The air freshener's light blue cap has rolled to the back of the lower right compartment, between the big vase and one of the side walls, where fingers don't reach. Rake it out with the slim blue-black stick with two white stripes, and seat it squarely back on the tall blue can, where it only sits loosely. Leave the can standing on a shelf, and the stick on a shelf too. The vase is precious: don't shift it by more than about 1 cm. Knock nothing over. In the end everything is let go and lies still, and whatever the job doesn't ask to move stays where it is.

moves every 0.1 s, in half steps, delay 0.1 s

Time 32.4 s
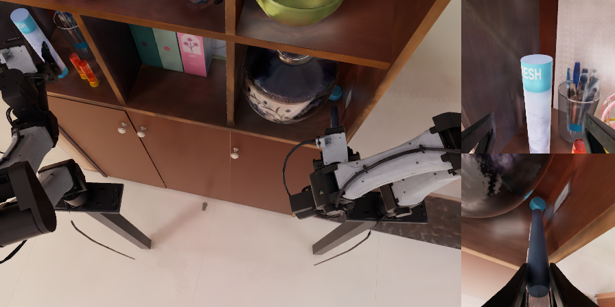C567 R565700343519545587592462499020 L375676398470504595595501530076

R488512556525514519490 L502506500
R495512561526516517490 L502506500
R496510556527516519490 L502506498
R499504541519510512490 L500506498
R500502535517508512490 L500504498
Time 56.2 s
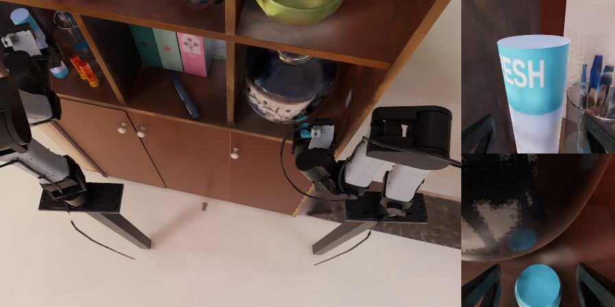C567 R554720366491527596600502509067 L370686417469506595595500531076

R494524501495498497500 L490490521
R494526501495498495500 L493486514
R494526501495498495500 L494482510
R493524504 L494482510
R491518504 L494482510
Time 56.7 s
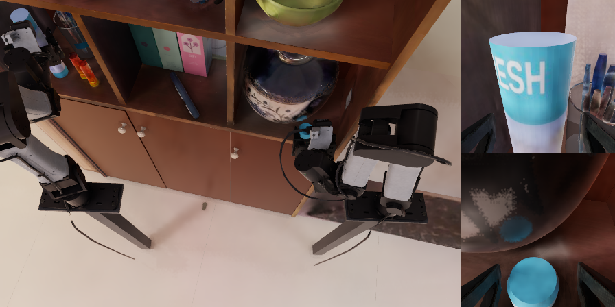C567 R555723366493529595600498508067 L369686419469507595595500531076

R488512503 L494482510
R486510501 L494482510
R486508501 L494482510
R486508501 L494482510
R486508501 L495486507
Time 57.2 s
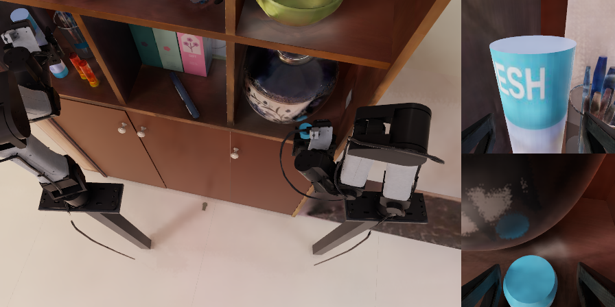C567 R555724367493529595600498508067 L369685419469506595595500531076

R486508501 L497494505
R486508501
R486506501
R488502503
R490500502
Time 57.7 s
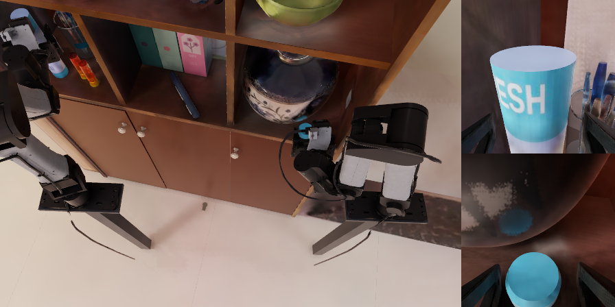C567 R555725366492530595600497509067 L369684420469505595595500531076

R494500501
R494500501
R494500501
R496500501
R496500501
R496500501
R496500501
R496500501
R496500501
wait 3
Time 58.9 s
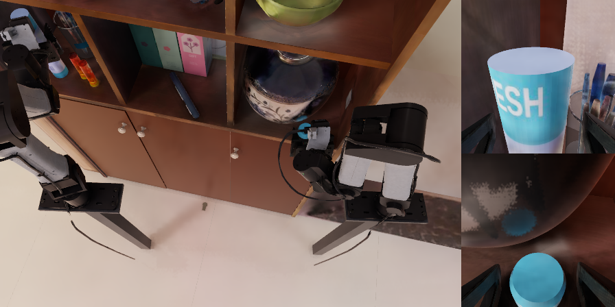C567 R554725367492530595600498509067 L369684420469504595595500531076

hold
R498500500500502500495 L500500498500500500495
R500500500500502500495 L500500498500500500495
R500500500500502500490 L500500498500500500490
R504500499500500498490 L500500498500500500490
R504500499500500498490 L500500498500500500490
R504500499500500498490 L500500498500500500490
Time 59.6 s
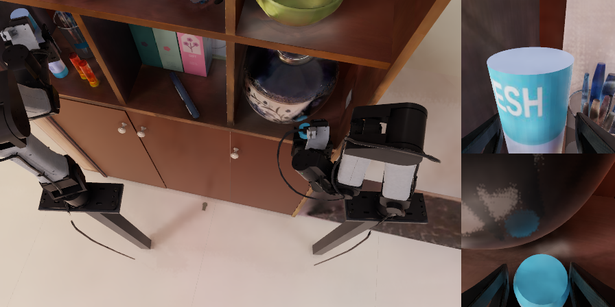C567 R553725367491530595600499509053 L369684420470504595595500530062

R504500499500500498490 L500500498500498500490
R504500499500500498490 L500500498500498500490
R504500499500500498490 L500500498500498500490
R504500499500500498490 L500500498500498500490
R504500499500500498495 L498500498500498500490
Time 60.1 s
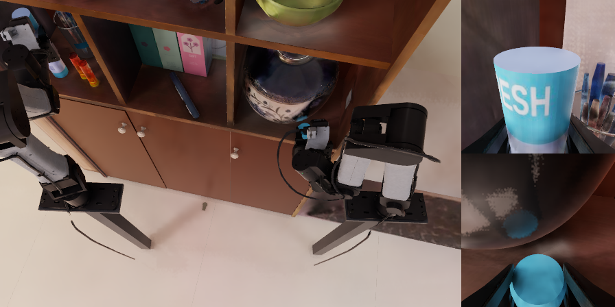C567 R553725367491530595600499509043 L369684420470504595595500530045

R504500499500500498495 L500500498500498500490
R504500499500500498495 L500500498500500500495
R504500499500500498505 L500502498500498500495
L500500498500498500495
L498502498500498500505
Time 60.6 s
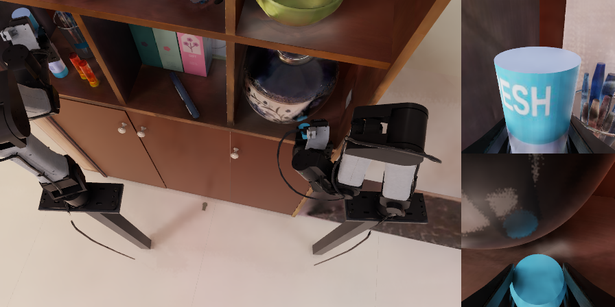C567 R553725367492530595600499509042 L369684420470504595595500530044

L500500498
hold
R506494492499498494500 L500482492
R509486486497494488500 L503464485
R500472471499486494500 L512452460
R487460462501478504500 L519442440507500503500
R480468468501480506500 L515446449511500504500
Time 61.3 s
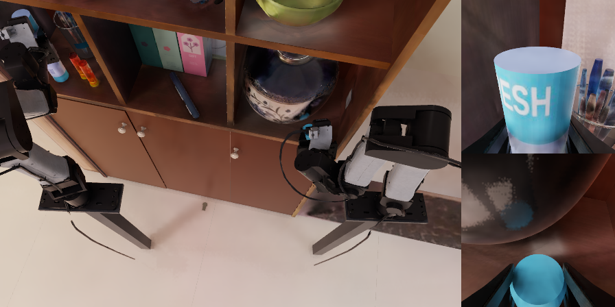C567 R555723365491533594599493512042 L370683417470510595595500530044

R463482463498476502500 L518454443511500504500
R447492455497470497500 L520468434507500503500
R445492457498470498500 L520472434
R442484460496472501500 L523460431509502504500
R437480459496472501500 L526464426509506502500
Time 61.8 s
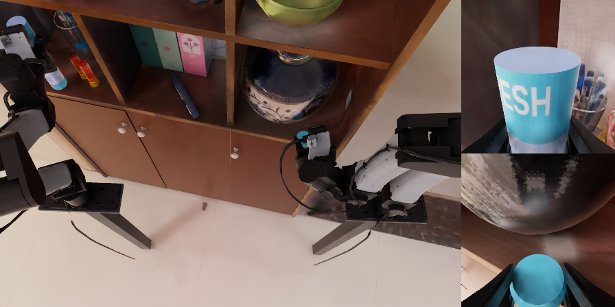C567 R550720357477535591596491528042 L374676405470508595595500530044

R424472456497470505500 L530468417509508502500
R435474468498478509500 L523470446511508504500
R433468466497474507500 L535472455509516504500
R425460460497468505500 L549484454504522501500
R421454459497468507500 L549484454504524501500
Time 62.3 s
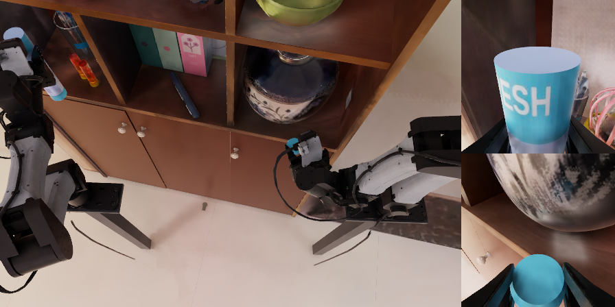C567 R542718351464538585590490543042 L379673392474508596597500526044

R417446459497466505500 L559472464511530504500
R415440462497464505500 L569480472509536502500
R418436463495466507500 L571490480504536501500
R418430463495464507500 L577484478507540503500
R420426463495462507500 L585484477507542503500
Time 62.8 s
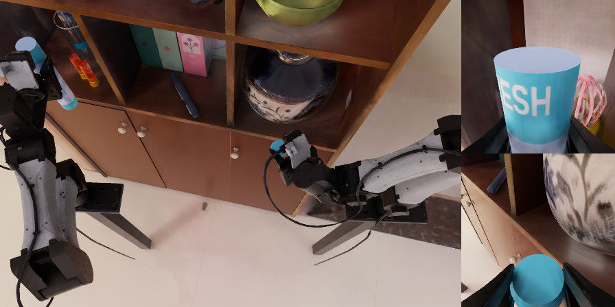C567 R530710346449541576581492559042 L389670385490506599599499510044

R425426468498464509500 L581480477509542502500
R428418471498464511500 L583478475509542502500
R430416473498462509500 L583478475509544502500
R438418479498468509500 L577476476509540502500
R436410480498466511500 L578472474511542502500
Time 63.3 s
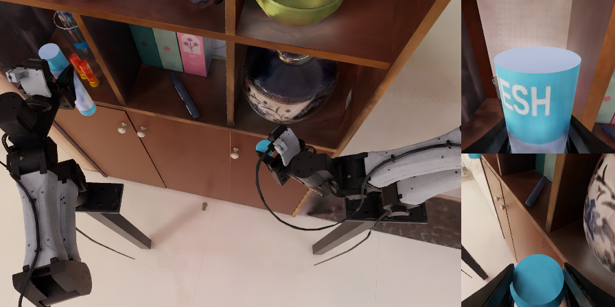C567 R519699342435543562567494574042 L403671381514507599599498486044

R438406479498464511500 L582474473511544502500
R445410482498466511500 L574472475511540502500
R447402481499464513500 L574474475509540502500
R448400481499462513500 L578474472508542500500
R453406482499466513500 L568474474510536500500
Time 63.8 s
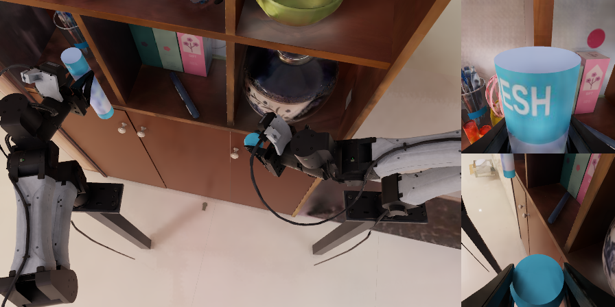C567 R511687340425544549553497585042 L416671377538506592593498462044

R454398480501464514500 L568474476508538500500
R456394479501460512500 L572476475508540500500
R463402482501466514500 L563478480508536500500
R463394480502462516500 L568476472508538498500
R465396479501460512500 L573478469508540498500
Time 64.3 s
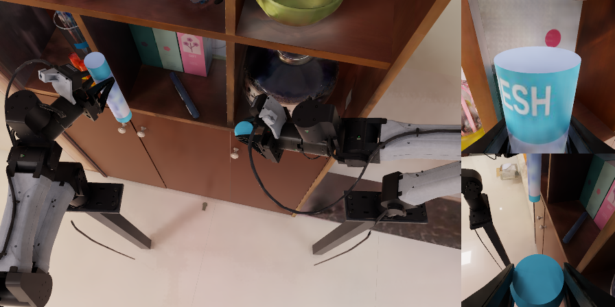C567 R506673340416543534537500593042 L429670374559506581581498441044

R467404483501466514500 L565482471506536499500
R467404481501464514500 L566484466506534499500
R471418482500462508500 L571482459506536499500
R470422484500466510500 L565482463508532498500
R470410493504470516500 L559482464505528497500
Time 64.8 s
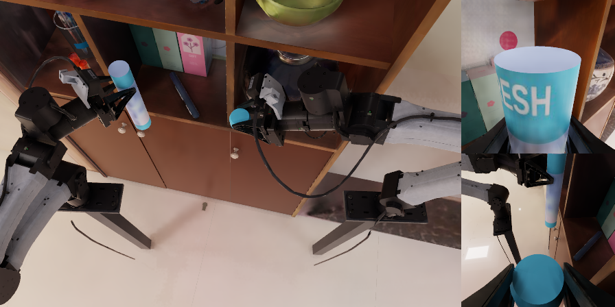C567 R503658340410540518521503598042 L444670367579505561562498421044

R472408502505476515500 L561482463505526497500
R474406510505480515500 L563484461505526497500
R478432503505484513500 L565484461505526497500
R483460496504488509500 L567484460505526497500
R486480493501490506500 L563486463503524497500
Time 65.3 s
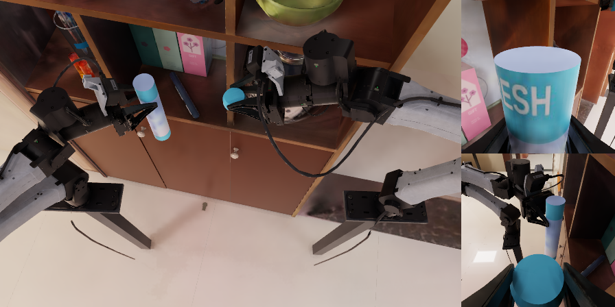C567 R500645342406533510511502599042 L459670358591505541541499409044

R487482495501494506500 L563484463503526497500
R487482497501494504500 L563478463505526495500
R487482497501496504500 L561472462505526493500
R485482497501496506500 L541466472506518492500
R485482499503496505500 L534460478506514490500
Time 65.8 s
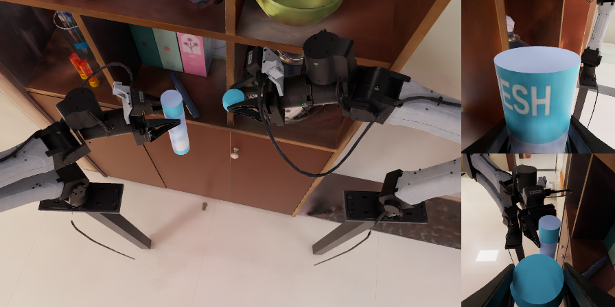C567 R500645341406533508509502600042 L472674350597509522522497402044

R485482499503496505500 L532458478508514490500
R485482499503496505500 L534456476508514488500
R485482499501496506500 L530460479508512490500
R485482499501496506500 L524460480506512490500
R485482499501496506500 L521460485506510490500
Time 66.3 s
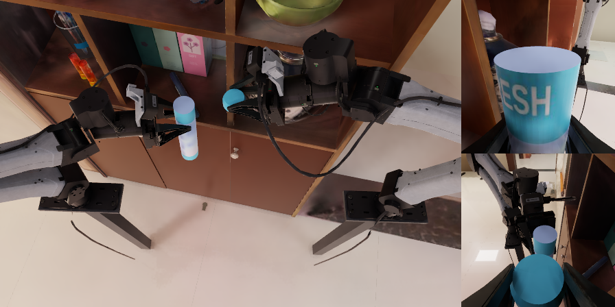C567 R500645341406533508509502600042 L478674346599510513514496401044

R485482499501496506500 L521456485508510488500
R485482499501496506500 L520458481508512488500
R489482498501496506500 L520458479506512488500
R493484497 L518460480506512488500
R498488498 L512458483506510488500
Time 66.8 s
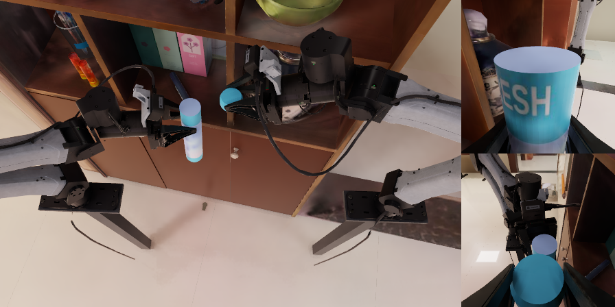C567 R499644341406532507508502600042 L481674345599509510510496401044

R498492500 L509458488506508488500
R498492500 L508458488506506488500
R498492500 L508460488506506488500
R498492500 L506460488506506488500
R498492500 L506460488506506490500
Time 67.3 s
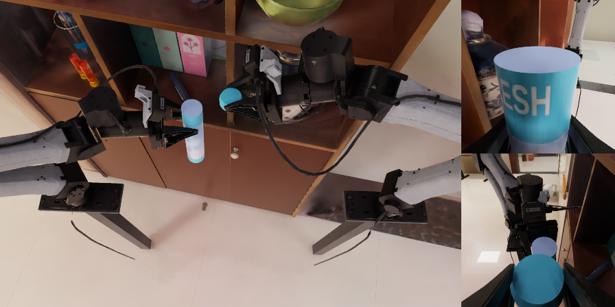C567 R498643341405532506507502600042 L482674345599509508509497400044

R498496500 L506460488506506490500
L506460490506506490500
L506460488506506488500
L506462488506504490500
L504464491506504490500
L504462491506504490500
